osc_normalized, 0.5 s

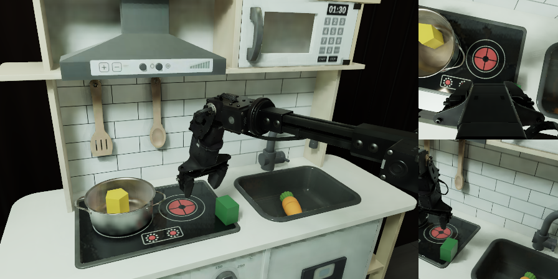R 330 97 80, 30 3 -95, 15 -99 1, 46. Camera -102 290 358, 84 -40 -38, -42 -91 4

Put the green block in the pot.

[-0.105, -0.186, -0.020, -0.004, -0.010, -0.061, -0.81]
